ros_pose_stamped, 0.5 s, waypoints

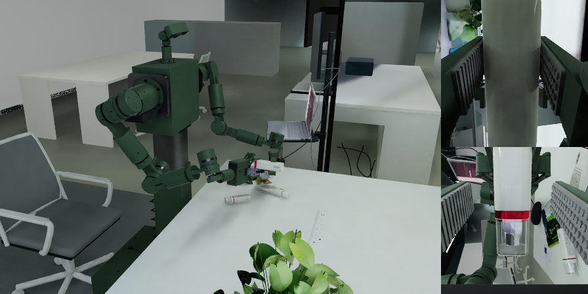R 439 -71 211, 21 96 -21, 0 -21 -98, 60. L 494 -16 198, 20 -96 21, 0 21 98, 38. Camera 852 -1681 903, -32 88 -34, 94 34 0
right_pose: {position: {x: 0.4394, y: -0.0715, z: 0.2111}, orientation: {x: -0.774, y: 0.066, z: -0.081, w: 0.624}}
right_gripper: {position: 0.0603}
left_pose: {position: {x: 0.4940, y: -0.0156, z: 0.1979}, orientation: {x: 0.625, y: 0.079, z: 0.064, w: 0.774}}
left_gripper: {position: 0.0379}

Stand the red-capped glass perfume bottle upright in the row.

right_pose: {position: {x: 0.4516, y: -0.0177, z: 0.1985}, orientation: {x: -0.774, y: 0.067, z: -0.081, w: 0.624}}
right_gripper: {position: 0.0627}
left_pose: {position: {x: 0.4941, y: -0.0156, z: 0.1983}, orientation: {x: 0.625, y: 0.079, z: 0.064, w: 0.774}}
left_gripper: {position: 0.0000}
